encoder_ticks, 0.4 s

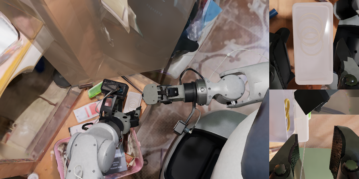R joints -106 -60 57 -101 -171 23 5, 326 -67 55, 83 55 -4, 3 2 100, 33. L joints 12 -59 14 -90 11 -18 -30, 348 -18 41, -7 -63 -77, -94 -22 26, 43. Camera 280 82 1078, 8 -15 -99, -88 -48 0
841,1367,2702,896,107,2311,2105,33,2189,1382,2208,1026,2176,1843,1704,43

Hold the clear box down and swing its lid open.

850,1380,2686,896,115,2314,2122,33,2214,1348,2165,1139,2069,1731,1637,37
